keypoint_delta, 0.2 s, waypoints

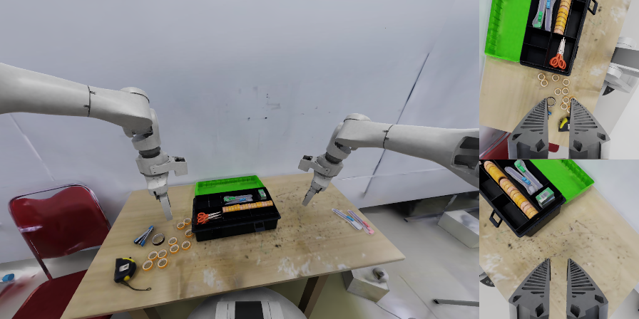R 293 548 588, -15 97 17, 53 -7 85, 42. L -266 485 465, 0 100 0, 42 0 -91, 57. Base. Camera 672, 0 50 87, 100 1 0

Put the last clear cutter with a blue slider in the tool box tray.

R554514494492499503511500501 L500500500502500496498500504 B500500500
